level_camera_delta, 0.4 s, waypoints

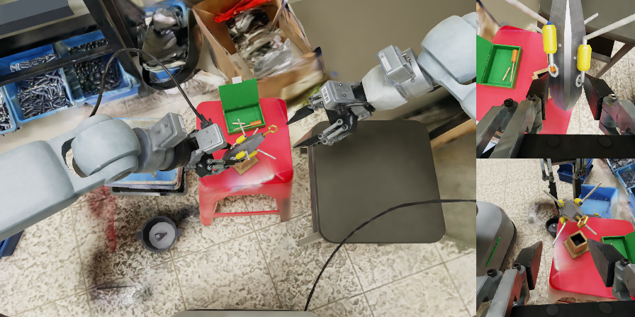R 102 640 259, -73 66 -17, -23 1 97, 51. L -20 718 242, 63 74 22, 34 -1 -94, 35. Camera 1285, -1 95 31, 100 1 0

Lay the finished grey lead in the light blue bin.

R506539547500501503534 L374509515490450516465
